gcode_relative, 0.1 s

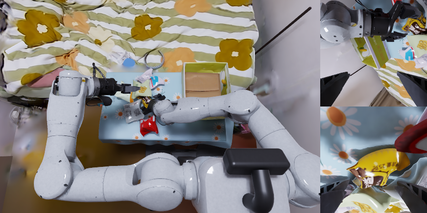R 359 273 53, 41 39 -82, -65 76 4, 78. L 357 326 296, 20 -79 -58, 37 61 -70, 78. Camera 80 203 1061, 24 0 -97, 1 -100 0

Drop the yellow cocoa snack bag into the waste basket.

T1 G91 G1 X0.3 Y0.7 Z-1.0 A0.0 B0.0 C0.0 S72.2
T2 G91 G1 X0.0 Y0.0 Z0.0 A0.0 B0.0 C0.0 S78.5
